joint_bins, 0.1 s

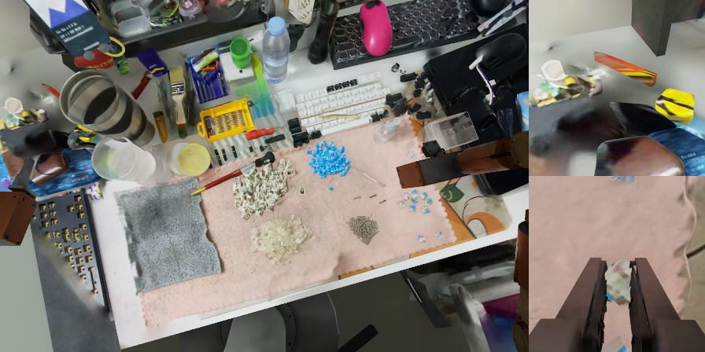R joints 116 -84 -84 -93 17 114 -2, 427 -362 26, 5 1 -100, 25 -97 0, 7. L joints 107 106 -89 -115 20 29 -15, 421 465 129, 93 0 -36, -1 -100 -3, 84. Camera 322 -42 694, 14 2 -99, 1 -100 -2

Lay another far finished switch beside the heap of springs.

128 128 128 127 128 129 128 6 128 128 128 128 128 128 128 254
